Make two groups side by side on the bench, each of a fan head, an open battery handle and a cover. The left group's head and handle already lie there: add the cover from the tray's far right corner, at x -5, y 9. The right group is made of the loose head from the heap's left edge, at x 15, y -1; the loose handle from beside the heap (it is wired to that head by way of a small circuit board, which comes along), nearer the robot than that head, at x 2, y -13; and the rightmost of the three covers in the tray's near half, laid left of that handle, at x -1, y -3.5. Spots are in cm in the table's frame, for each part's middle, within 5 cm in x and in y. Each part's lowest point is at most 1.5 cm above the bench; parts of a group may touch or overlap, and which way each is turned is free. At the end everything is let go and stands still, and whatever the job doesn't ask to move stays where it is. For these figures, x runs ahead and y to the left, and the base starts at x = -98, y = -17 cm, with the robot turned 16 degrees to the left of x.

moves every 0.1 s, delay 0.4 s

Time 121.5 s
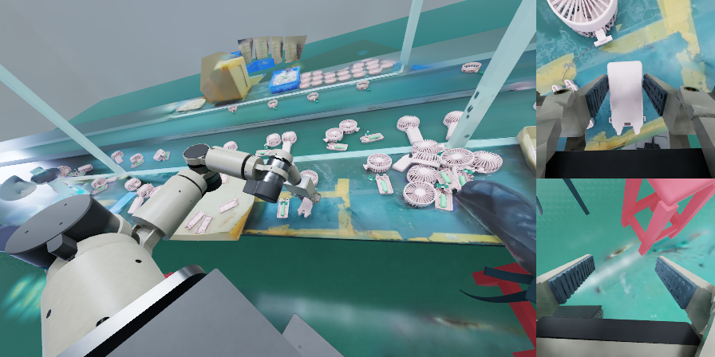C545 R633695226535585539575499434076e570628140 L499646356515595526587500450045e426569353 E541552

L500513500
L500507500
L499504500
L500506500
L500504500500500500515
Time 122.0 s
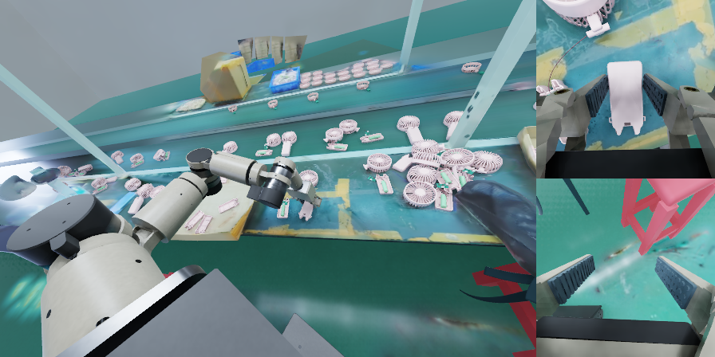C545 R633695226535585539575499434076e570628140 L499653356514596526587500451045e426572352 E541552

L500501500500500500515
L500500500500500500512
hold
hold
hold
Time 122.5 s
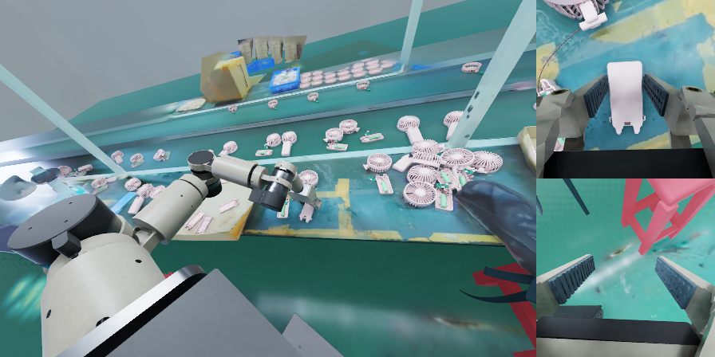C545 R633695226535585539575499434076e570628140 L499655356514596526587500451057e426573352 E541552

hold
L499494500
L499489500
L498480501498507502500
L495473501496514504500
L488465503497514504500
L481460503497514504500
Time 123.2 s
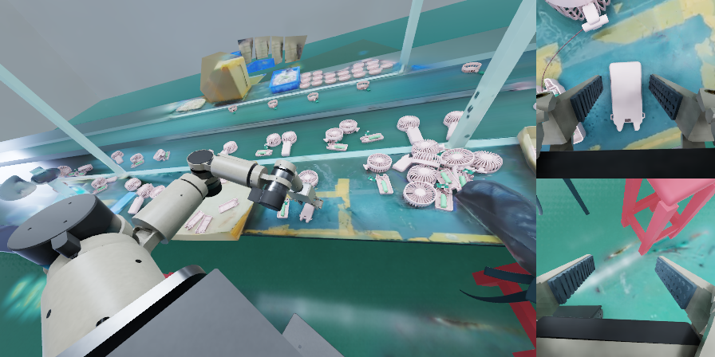C545 R633695226535585539575499434076e570628140 L498651356514596525586501449059e424569353 E541552

L477461504496515504500
L473464505496515504500
L470467505497515504500
L467469506497515504500
L482482504498508502500
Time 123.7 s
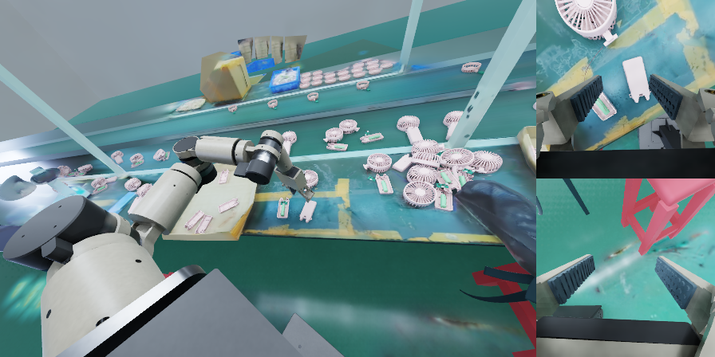C545 R633695226535585539575499434076e570628140 L488632357510599513567503426059e418559356 E541552

L498496501
hold
hold
hold
L496501503e497501500
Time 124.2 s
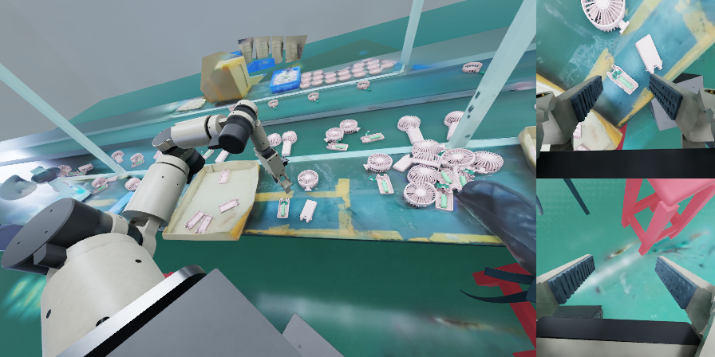C545 R633695226535585539575499434076e570628140 L478622358508599508554503416059e409553358 E541552

L485507509499502501500e485504501
L470513515498504501500e470509501
L456519520498505501500e456513499
L444523521498506501500e447514495
L433525519498507502500e440513489
L426525515498508503500e438511482
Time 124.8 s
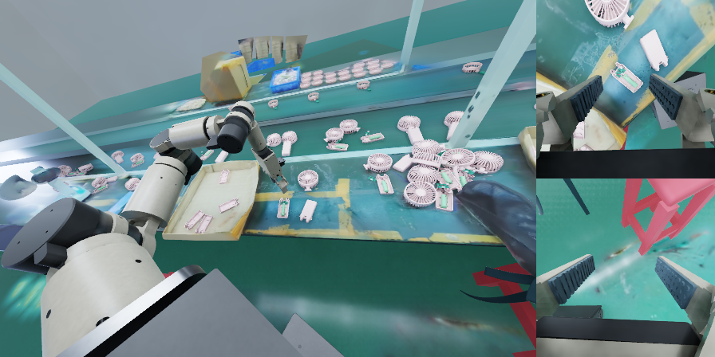C545 R633695225535585539575499434076e570628140 L472625362507600506551502414059e401555358 E541552

L424524509498507503500e439508476
L425521503498507503500e442505472
L430516499499507503500e449502470
L441512496499505502500e459500472
L456509494499503502500e471498477
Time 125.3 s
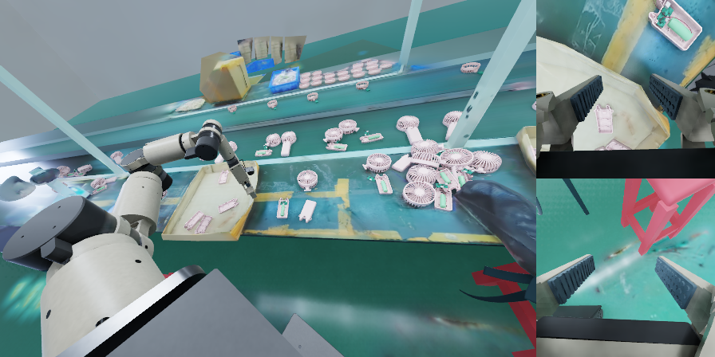C545 R633695226535585539575499434076e570628140 L434639371504600502537500407059e372561351 E541552

L474505496e484498486
L491501499e494500495
hold
hold
hold
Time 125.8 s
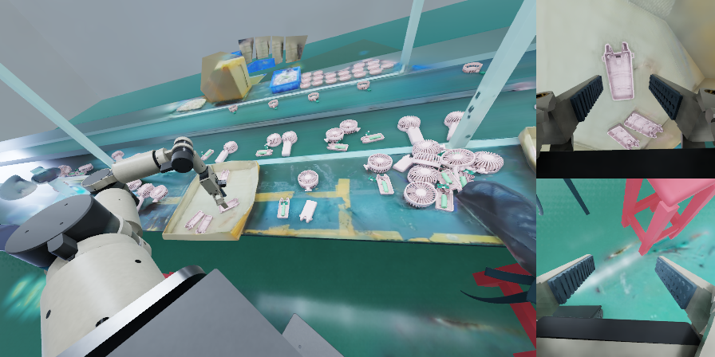C544 R633695226535585539576499435076e570628140 L406645369500600500529500404059e352562339 E541552

hold
L500506502500498500500
L499511504500496500500
L499513504499495500500
L500510503499495500500
L500510501
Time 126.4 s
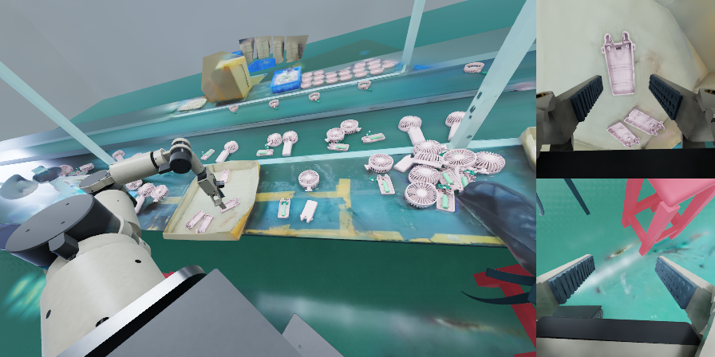C544 R633695226535585539575499434076e570628140 L406646370500600500531500405059e352562338 E541552

L500512500
L499507499
L500505499
L500506500
L500503500500500500469
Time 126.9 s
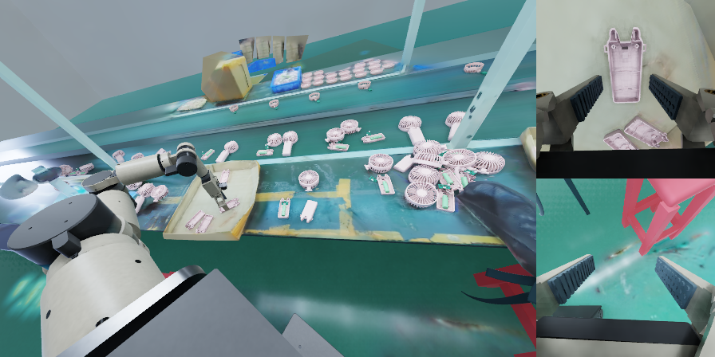C544 R633695226535585539575499434076e570628140 L406652371500600500536499407059e352563339 E541552

L500501500500500500469
L500500500500500500479
L501500500500500500482
L501500500500500500482
L500500500500500500482
